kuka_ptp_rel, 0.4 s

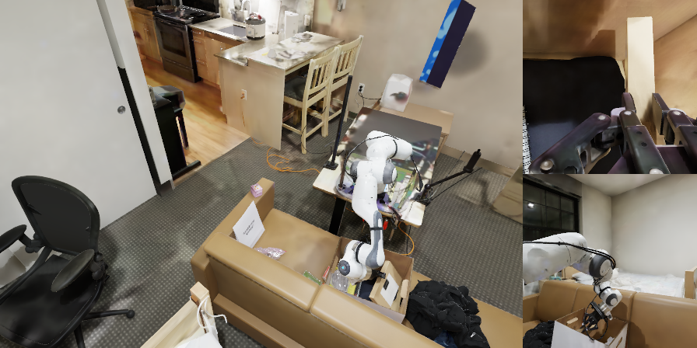R joints -8 70 18 -75 18 104 -6, 527 189 214, -59 52 -62, 19 83 52, 22. Camera 1578 46 1680, -65 -36 -66, -48 87 0

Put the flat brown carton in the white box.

PTP_REL {A1 -0.45, A2 3.28, A3 -1.52, A4 2.09, A5 -0.09, A6 0.16, A7 -1.93}
GRIP(46.8)
